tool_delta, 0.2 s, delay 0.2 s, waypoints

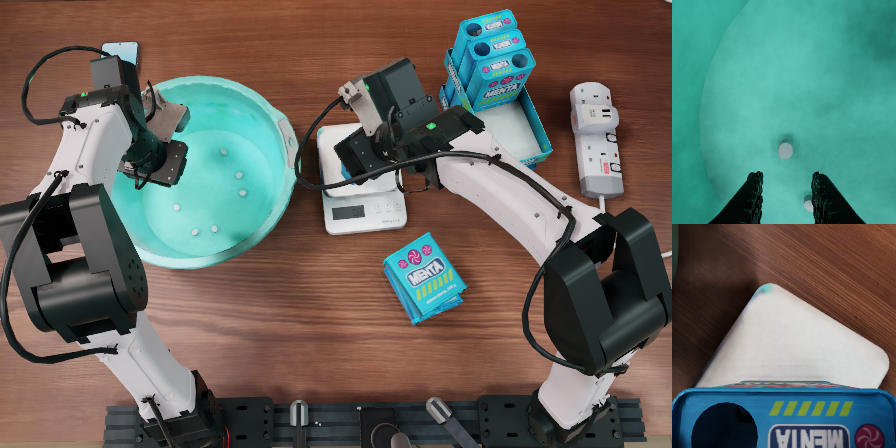R 32 789 381, -34 85 40, 78 2 62, 80. L -288 853 359, 2 99 10, 97 0 -25, 22. Camera 903, -2 95 30, 100 2 0

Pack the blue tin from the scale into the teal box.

R523547393492512509459 L500501500500500500499
